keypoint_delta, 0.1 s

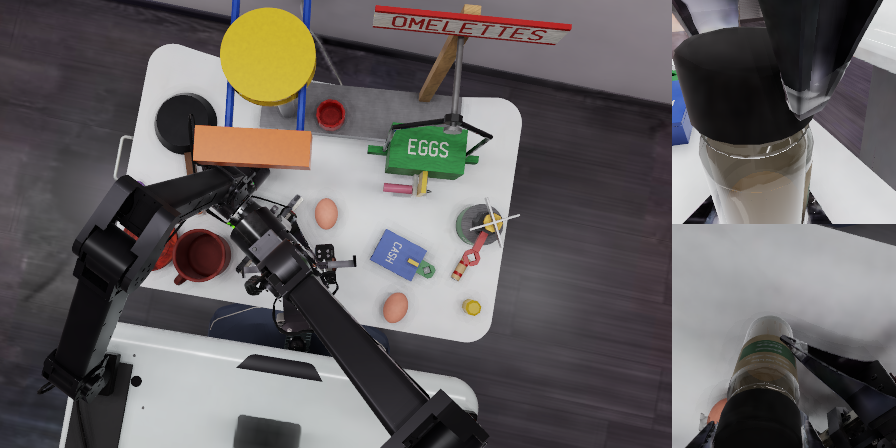R -60 880 -21, 1 100 1, -100 1 -6, 39. L -65 955 -16, 76 16 -63, -64 1 -77, 38. Camera 999, 0 100 5, 100 0 0

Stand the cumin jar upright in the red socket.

R501506501458501485539499511 L500500500524500530475500471
